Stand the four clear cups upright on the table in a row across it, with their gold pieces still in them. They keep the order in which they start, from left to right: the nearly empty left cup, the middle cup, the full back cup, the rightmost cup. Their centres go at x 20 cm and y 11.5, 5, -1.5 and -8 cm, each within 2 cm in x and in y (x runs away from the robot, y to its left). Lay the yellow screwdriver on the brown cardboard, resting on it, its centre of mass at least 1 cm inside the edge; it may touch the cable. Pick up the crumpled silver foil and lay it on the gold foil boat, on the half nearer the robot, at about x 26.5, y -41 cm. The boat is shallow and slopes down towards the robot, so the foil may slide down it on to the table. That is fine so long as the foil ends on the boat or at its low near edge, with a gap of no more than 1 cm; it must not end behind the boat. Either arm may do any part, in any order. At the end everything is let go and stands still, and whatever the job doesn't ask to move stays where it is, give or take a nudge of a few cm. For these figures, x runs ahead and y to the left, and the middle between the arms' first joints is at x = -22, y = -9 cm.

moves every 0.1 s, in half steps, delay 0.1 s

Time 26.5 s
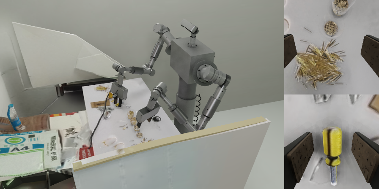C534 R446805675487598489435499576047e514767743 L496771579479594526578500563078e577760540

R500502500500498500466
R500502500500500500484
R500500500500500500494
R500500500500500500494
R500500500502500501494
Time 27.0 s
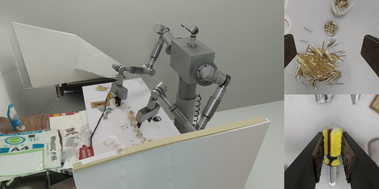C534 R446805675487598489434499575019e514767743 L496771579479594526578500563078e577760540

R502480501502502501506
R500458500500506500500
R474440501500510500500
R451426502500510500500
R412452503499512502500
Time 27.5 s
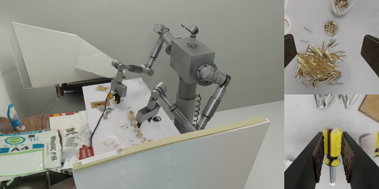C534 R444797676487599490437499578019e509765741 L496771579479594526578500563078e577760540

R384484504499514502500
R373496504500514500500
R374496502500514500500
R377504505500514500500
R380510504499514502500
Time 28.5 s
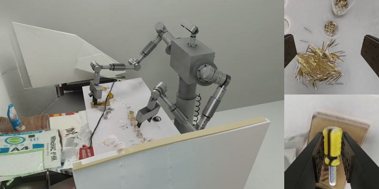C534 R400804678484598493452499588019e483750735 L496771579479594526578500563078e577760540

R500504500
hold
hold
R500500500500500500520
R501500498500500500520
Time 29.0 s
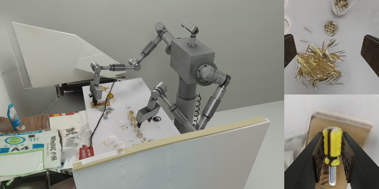C534 R400805678484598493452499588025e484750735 L496771579479594526578500563078e577760540

R500478500500500500507
R500456500
R529442497501496498500
R560434493501494496500
R597462490503488492507
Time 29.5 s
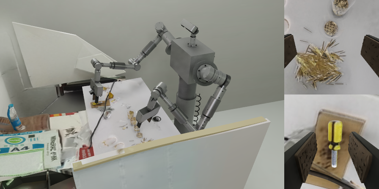C534 R404795677485599493450499587039e485750735 L496771579479594526578500563078e577760540

R625494487505484491507
R636508487505482491508
R634506488505482491506
R636506488507482492507
R634506488507482492505
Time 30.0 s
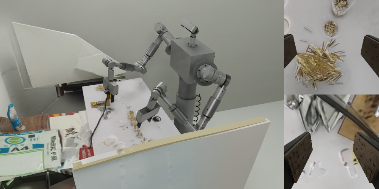C534 R436793674493600496438499578053e498758734 L496771579479594526578500563078e577760540

R623516488506482494506
R614524489506484494500
R583522493504490495500
R553518495503492497500
R524510498
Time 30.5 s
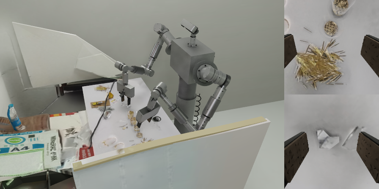C534 R464797671499600500428499569060e512764735 L496771579479594526578500563078e577760540

R506502500
hold
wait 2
R501514503
R502528505498496499500
R502538505
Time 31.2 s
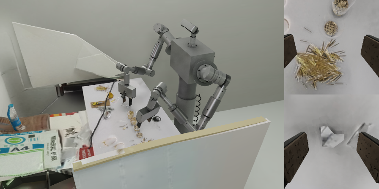C534 R466799671499600501427499568060e514765736 L496771579479594526578500563078e577760540

R501542504
R501534503
R502524501
R500510500
hold
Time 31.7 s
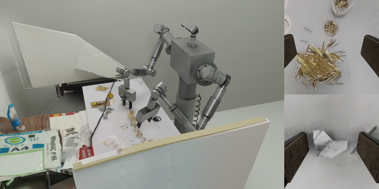C534 R466807672499600500426499567060e517767739 L496771579479594526578500563078e577760540

hold
hold
R500500500500500500469
R500500500500500500469
R500500500500498500486
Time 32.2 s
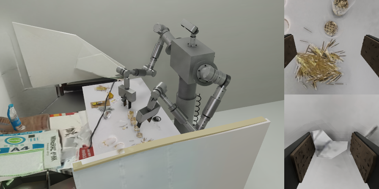C534 R466807672499600500426499567040e517767739 L496771579479594526578500563078e577760540

R500500500502500501493
R500500500500500500493
R500500500500500500493
hold
R500480500500500500506
R500462500
R477452522494514504500
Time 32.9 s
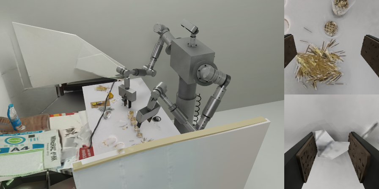C534 R467806672500600501425499567037e517767739 L496771579479594526578500563078e577760540

R456450548490528511500
R434472572487544519500
R425492586484554522500
R421500591485556524500
R421500591489556526500
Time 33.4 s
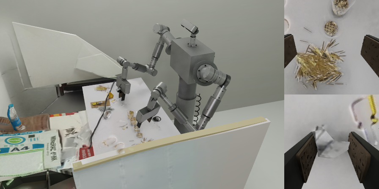C534 R452797687483598492453499588037e520769747 L496771579479594526578500563078e577760540

R423498592493556527500
R423498592494556528500
R439520563498538518500
R457542538500520511500
R477540517501508504500
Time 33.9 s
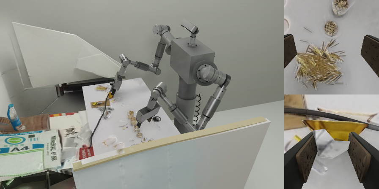C534 R432799707460592498495500600037e528771755 L496771579479594526578500563078e577760540

R494530506
R500516500
R500506500
hold
hold
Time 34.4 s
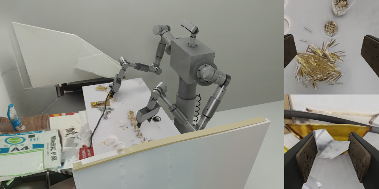C534 R430804709459591500497499600037e530772756 L496771579479594526578500563078e577760540

R500500500500502500514
R500500500500502500511
R500474500
R502450501
R510422508
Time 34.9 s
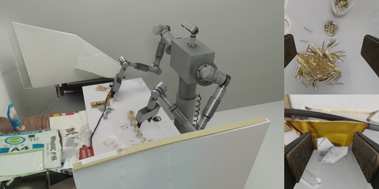C534 R431801709460592500498499600048e529772756 L496771579479594526578500563078e577760540

R519404517
R519422517
R516446514
R508474507
R501494503
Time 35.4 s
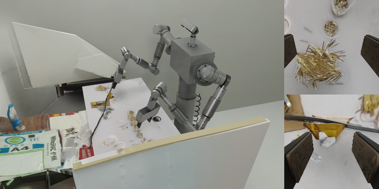C534 R436784712460591500498499600048e524771754 L496771579479594526578500563078e577760540

hold
hold
hold
hold
hold
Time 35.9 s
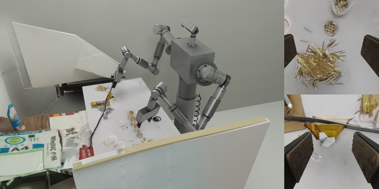C534 R436783712459591500498499600048e524771754 L496771579479594526578500563078e577760540

hold
hold
hold
hold
hold
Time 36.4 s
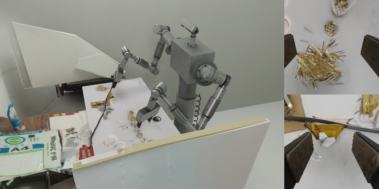C534 R436783712459591500498499600048e524771754 L496771579479594526578500563078e577760540

hold
hold
hold
hold
hold
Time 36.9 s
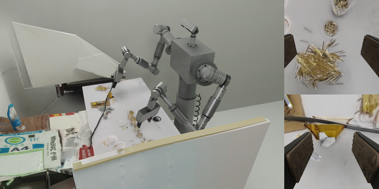C534 R436783712459591500498499600048e524771754 L496771579479594526578500563078e577760540

done
